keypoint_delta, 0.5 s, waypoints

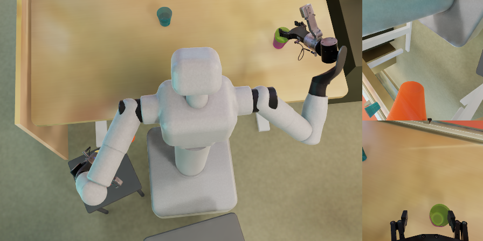R 452 1480 863, -37 58 72, 89 0 46, 71. L -307 1788 454, 41 58 70, -63 74 -24, 3. Camera 1760, 0 96 29, 100 0 0

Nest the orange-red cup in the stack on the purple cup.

L542434600592447464582449447
